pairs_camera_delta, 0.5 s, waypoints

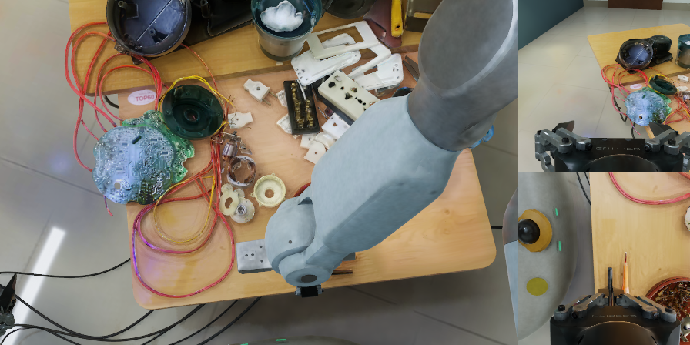R 80 165 1055, 9 28 95, -8 -95 29, 6. L -359 122 824, 7 -60 80, 99 12 0, 104. Camera 1073, 0 -29 -96

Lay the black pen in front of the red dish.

R: position x=+0 y=+0 z=+2 rotation rx=+0.1 ry=-0.5 rz=+0.1 grip=+15
